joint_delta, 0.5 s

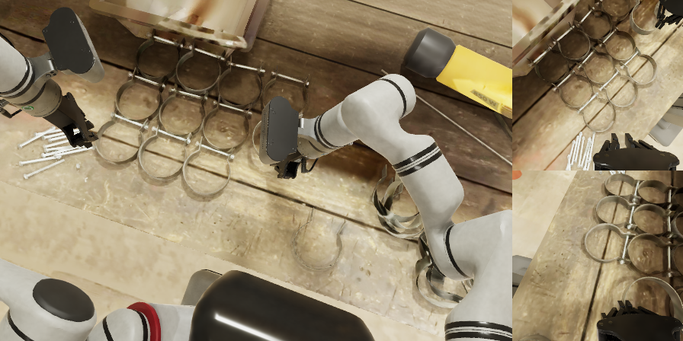R joints 86 108 -108 -48 -105 -87 125, 342 82 45, -11 36 -93, 96 29 0, 4. L joints -19 -40 85 92 77 105 -153, 256 393 159, 2 -8 -100, -72 -69 4, 16. Camera 124 46 855, 22 8 -97, 33 -94 0

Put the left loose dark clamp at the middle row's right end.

R483525487522487531478516 L500500500500500500500499
